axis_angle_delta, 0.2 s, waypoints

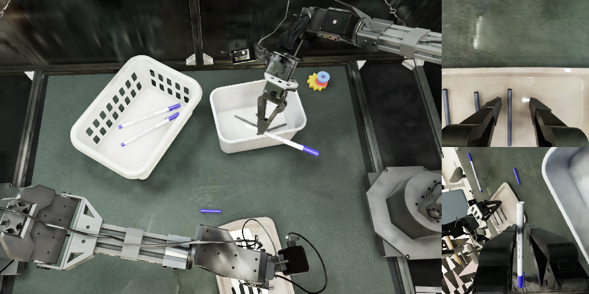R 155 -130 166, -61 40 -69, 60 -34 -73, 8. L -110 -70 17, 0 2 -100, 98 18 1, 32. Camera -154 -27 796, 40 -2 -92, -5 -100 1

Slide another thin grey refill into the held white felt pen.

right position: -0.5 0.9 -0.3; rotation: -0.17 -0.81 0.56 6.7; gripper: 0.0
left position: -0.1 0.0 0.3; rotation: -0.61 0.36 -0.70 0.4; gripper: 3.2
